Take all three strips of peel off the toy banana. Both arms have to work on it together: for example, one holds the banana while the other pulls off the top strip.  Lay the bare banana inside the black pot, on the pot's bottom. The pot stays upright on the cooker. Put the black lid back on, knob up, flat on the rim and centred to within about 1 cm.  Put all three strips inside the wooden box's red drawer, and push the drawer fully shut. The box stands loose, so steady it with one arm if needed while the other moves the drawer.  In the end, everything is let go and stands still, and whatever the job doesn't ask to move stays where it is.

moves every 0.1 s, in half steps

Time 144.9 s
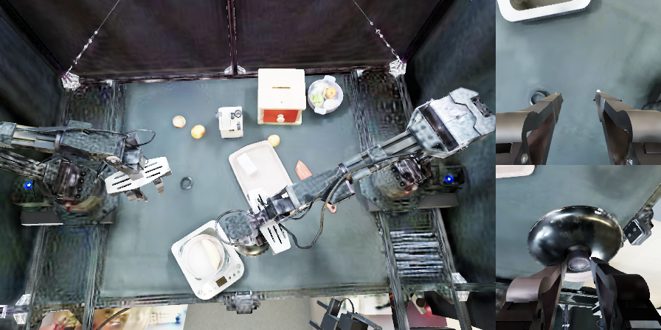C569 R500696280459590482538499408026 L436701305506599487408500460031

R396504461
R394504459502500498490
R394502461502500502490
R396502459
R414510466
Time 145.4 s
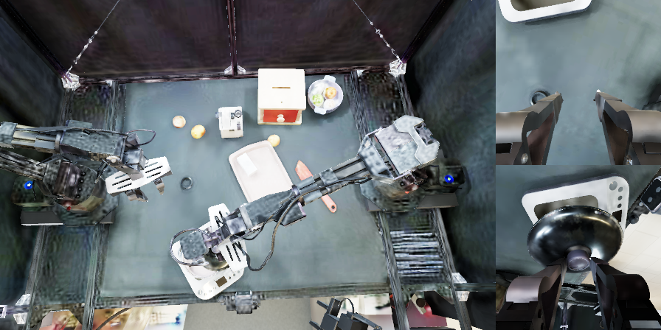C569 R478699271460590484538500408026 L436701305506599487408500460031

R430520473500502504490
R451524483
R467526488
R480510493
R486498495
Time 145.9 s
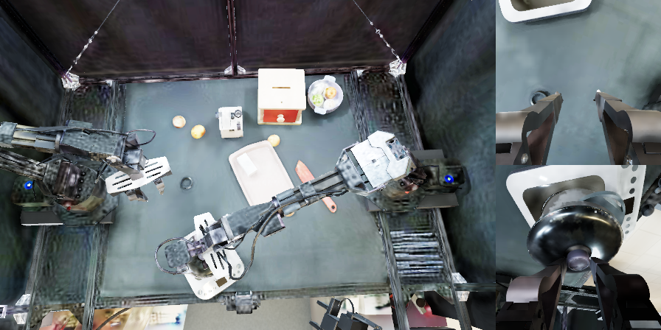C569 R470706268460590484538501407026 L436701305506599487408500460031

R490488497
R492488497
R494488498
R494488498
R494490498
R494488498
R494488498
R494488498
R494488498
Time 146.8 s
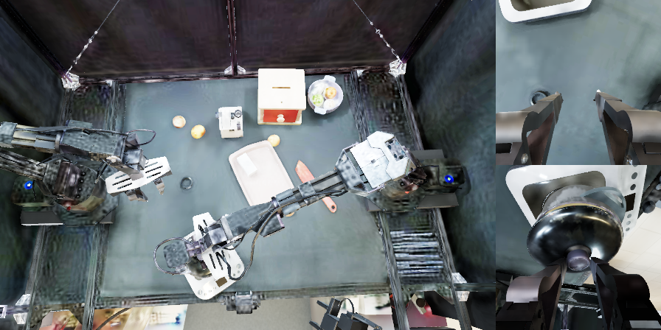C569 R469705268459590484538501407026 L436701305506599487408500460031

R496490500
R498494498
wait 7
R502508502
R502514502
R504524500
R504530502
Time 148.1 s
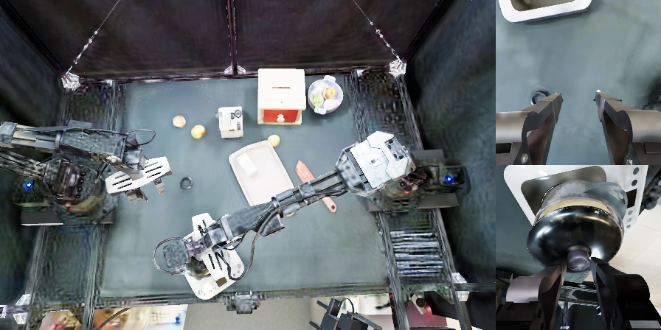C569 R468705268457589483537501407026 L436701305506599487408500460031

R504522502
R506518502
R506518504502500496522
R508518505502500496522
R506516504502500496515
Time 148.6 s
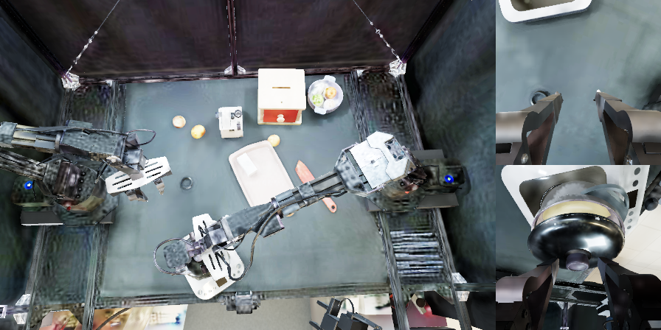C569 R468706267457589483537501407045 L436701305506599487408500460031

R506516504
R506514504
R506512504
R504510504
R506512504
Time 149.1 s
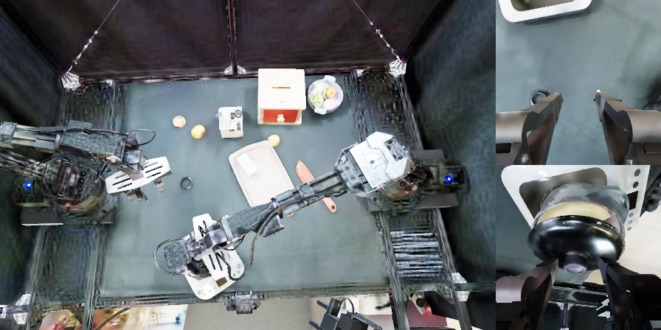C569 R468707268457589484537501407046 L436701305506599487408500460031

R506512504
R506486504
R510460505
R539440517
R566426528500500498500
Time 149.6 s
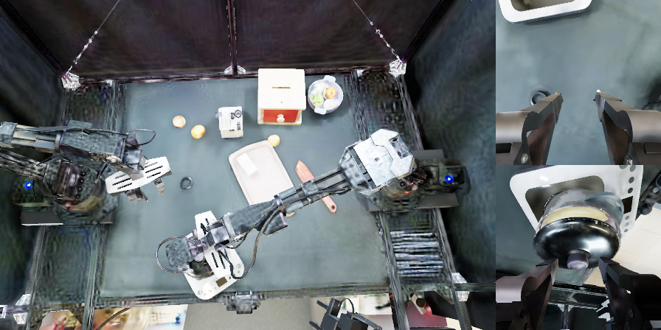C569 R472702269459590485537501407046 L436701305506599487408500460031

R601440543
R623462552
R633476557
R635482557
R615488550500500502500
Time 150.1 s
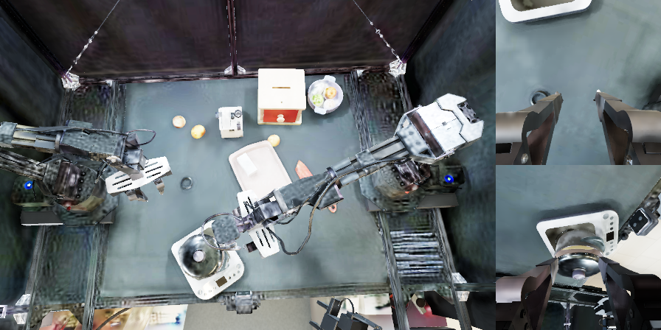C569 R498693280459590484538501407046 L436701305506599487408500460031

R594494540500500504500
R555502524
R527508510
R512512503
R508512503
